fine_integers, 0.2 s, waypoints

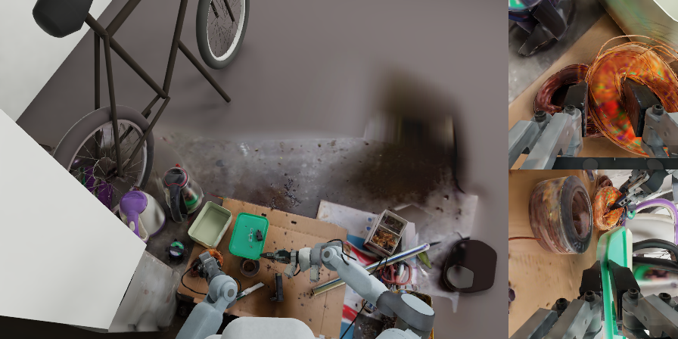R 405 5 73, 10 95 -31, 8 30 95, 8. L 387 254 39, 50 39 -77, 52 -85 -9, 29. Camera 65 15 1439, 48 2 -88, 3 -100 -1
40474,504,7311,1965,25096,18243,839,38669,25356,3930,-26395,-6962,-8995,2867

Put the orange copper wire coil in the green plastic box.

40475,508,7315,1967,25090,18238,0,38278,25140,6907,-26437,-7020,-9103,0
